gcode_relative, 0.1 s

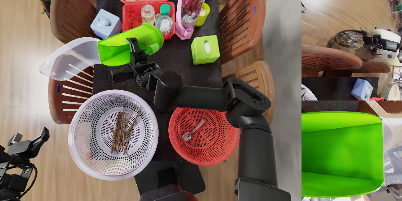R 612 -83 301, 89 22 -40, 46 -34 82, 94. L 422 398 308, 80 -11 -59, -13 -99 1, 107. Camera 288 -104 937, 12 1 -99, -34 -94 -5

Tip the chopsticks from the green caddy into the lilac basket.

T1 G91 G1 X-1.1 Y-9.7 Z-10.7 A6.4 B1.6 C-4.9 S81.7
